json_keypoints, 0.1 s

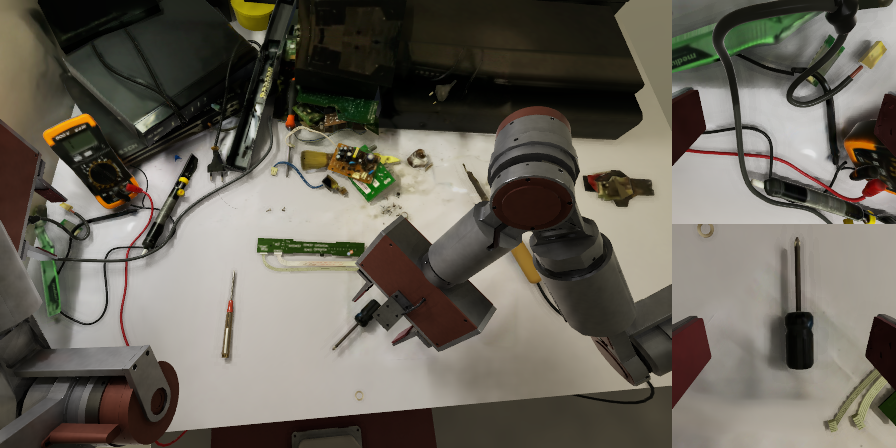R 312 -49 84, -21 25 -95, 77 63 0, 77. L 467 430 81, -1 0 -100, 100 3 -1, 84. Camera 259 77 624, 34 -12 -93, -7 -99 10
{"right": {"points": [336.7, -78.6, 197.9, 274.6, -79.7, 84.4, 349.4, -18.7, 84.0]}, "left": {"points": [468.5, 430.3, 200.9, 519.0, 432.0, 80.2, 415.1, 428.6, 81.5]}}

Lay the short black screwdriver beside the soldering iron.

{"right": {"points": [336.1, -67.1, 179.6, 294.1, -70.9, 62.2, 346.2, -27.0, 61.9]}, "left": {"points": [468.5, 430.6, 200.8, 518.9, 432.2, 80.1, 414.9, 428.9, 81.5]}}
